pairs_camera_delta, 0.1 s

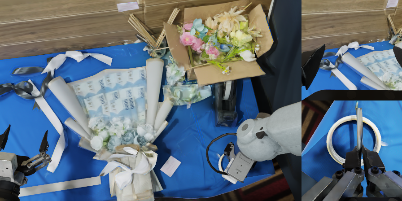R 249 191 1139, 0 34 94, -85 -50 18, 7. L -305 70 934, 12 -81 57, 99 11 -4, 92. Camera 1182, 0 -34 -94

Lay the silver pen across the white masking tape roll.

R: position x=+5 y=+3 z=+9 rotation rx=+0.1 ry=+0.2 rz=+0.2 grip=-7
